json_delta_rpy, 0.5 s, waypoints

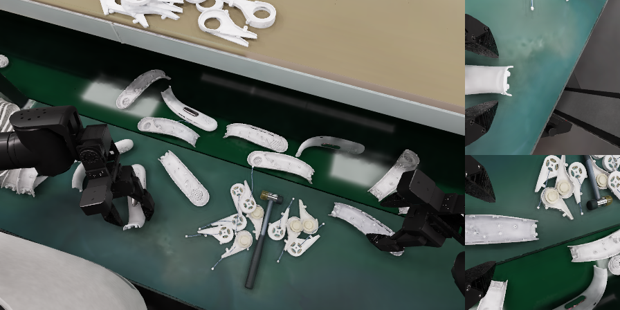R 378 -490 81, 9 33 -94, 97 -26 0, 84. L 186 78 37, -43 -25 -87, -51 86 0, 63. Camera 146 -204 759, 38 13 -91, 33 -95 0

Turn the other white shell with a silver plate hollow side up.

{"right": {"position": {"x": 0.1, "y": 0.1, "z": 0.0}}, "left": {"position": {"x": -0.2, "y": 0.8, "z": -12.9}, "rotation": {"roll": 0.3, "pitch": 0.3, "yaw": 0.0}, "grip": 0.34}}
